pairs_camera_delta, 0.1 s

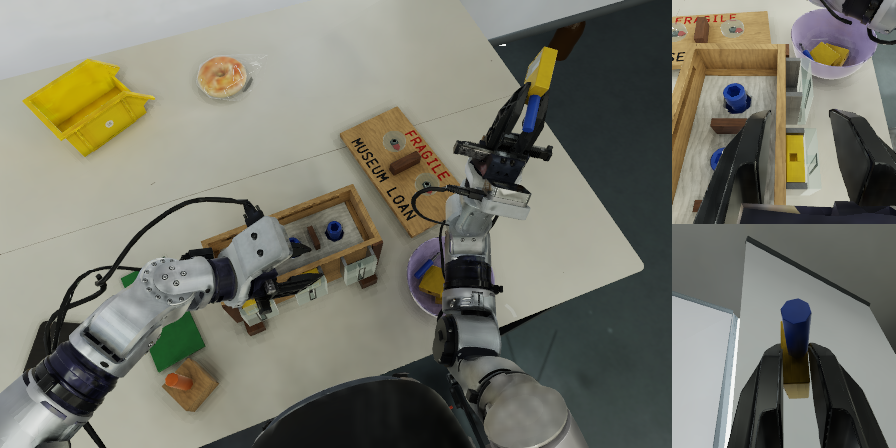R 198 -130 442, 13 -66 -74, 98 21 -2, 14. L -35 51 555, 80 -8 59, 38 84 -39, 33. Camera 688, 0 -42 -91

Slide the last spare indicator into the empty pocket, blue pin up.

R: position x=-39 y=+7 z=-4 rotation rx=+2.3 ry=+8.9 rz=-16.7 grip=-14 | L: position x=+0 y=+0 z=+0 rotation rx=+0.0 ry=+0.1 rz=+0.1 grip=+1
